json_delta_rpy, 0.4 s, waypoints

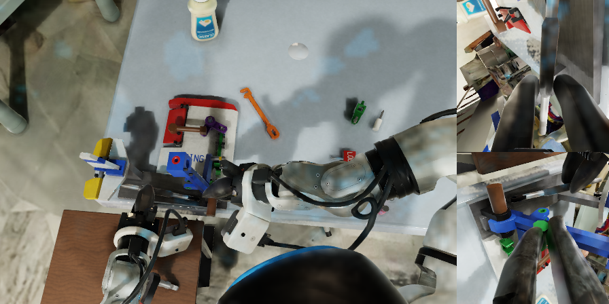R 253 5 112, 36 57 -74, 40 63 67, 11. L 302 122 54, 84 -27 -47, -31 47 -83, 11. Camera 111 33 661, 33 -11 -94, -32 -95 0

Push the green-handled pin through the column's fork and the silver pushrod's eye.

{"right": {"position": {"x": 0.0, "y": -0.1, "z": 0.0}, "rotation": {"roll": 0.0, "pitch": 0.0, "yaw": -0.1}, "grip": 0.00}, "left": {"position": {"x": 0.4, "y": 1.1, "z": 4.3}, "rotation": {"roll": -0.1, "pitch": 0.0, "yaw": 0.2}, "grip": 0.00}}
